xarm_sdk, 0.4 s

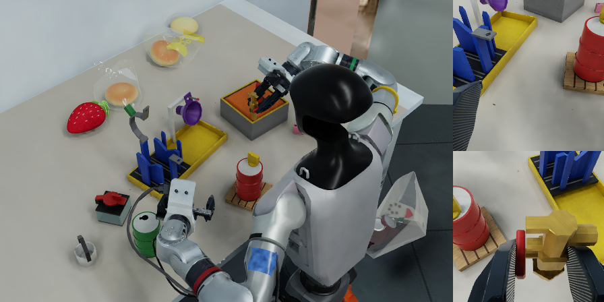R 306 -101 176, 13 84 -53, 99 -16 -1, 30. L 205 186 153, 56 -78 -28, -81 -58 -1, 81. Camera -424 649 1089, 52 -47 -72, -67 -74 0
right.set_servo_cartesian([306.4, -101.0, 175.6, -178.9, -58.0, 80.1])
right.set_gripper_position(313)
left.set_servo_cartesian([205.5, 185.8, 153.0, -178.4, -73.5, -56.0])
left.set_gripper_position(834)

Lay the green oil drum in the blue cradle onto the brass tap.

right.set_servo_cartesian([306.4, -100.8, 175.8, -179.0, -58.0, 80.2])
right.set_gripper_position(187)
left.set_servo_cartesian([202.3, 246.8, 134.1, -178.8, -74.5, -48.1])
left.set_gripper_position(847)
